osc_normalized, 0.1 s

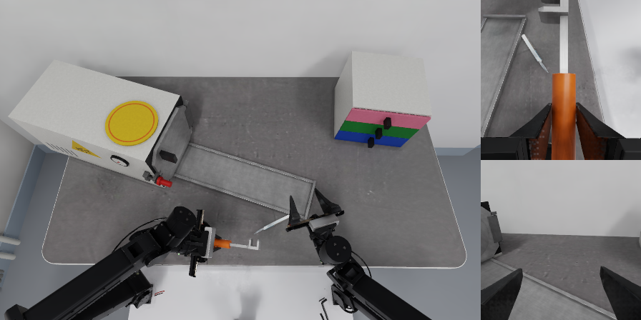R 258 -181 175, 95 30 -3, 30 -95 -6, 75. L 129 71 144, 9 -66 -75, -97 10 -21, 22. Camera -3 3 982, 42 0 -91, 0 -100 0

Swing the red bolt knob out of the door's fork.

[0.011, 0.089, -0.010, -0.014, 0.015, 0.058, -0.61, -0.010, 0.059, 0.056, -0.057, -0.027, 0.054, 1.00]
